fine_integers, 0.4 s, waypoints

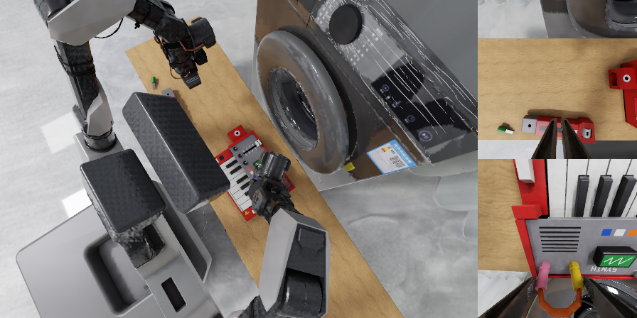R 353 -90 433, 49 1 -87, -2 100 0, 58. L 285 324 492, 1 0 -100, -6 -100 0, 0. Camera 186 -105 1167, 13 19 -97, 83 -56 0
35327,-8955,43292,-294,26345,48,5773,28509,32403,49183,-31359,917,-158,0

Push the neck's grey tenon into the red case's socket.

35323,-8956,43049,-302,26396,71,6953,28497,32411,49188,-31355,900,-159,0
